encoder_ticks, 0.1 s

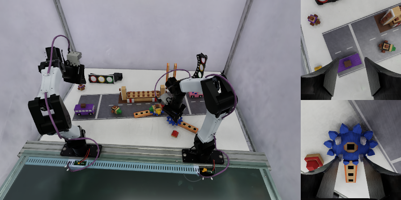R joints 29 87 52 -46 -5 -31, 217 -189 38, 8 15 -99, 87 -50 0, 48. L joints 21 62 65 -47 27 24, 288 349 237, 76 -19 -62, -25 -97 0, 51. Camera -459 -83 819, 72 5 -69, 6 -100 -1
2377,3039,2639,1520,1991,1700,48,2287,2756,2790,1514,2354,2320,51

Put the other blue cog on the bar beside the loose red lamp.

2377,3039,2639,1520,1991,1700,9,2287,2756,2790,1514,2354,2320,51
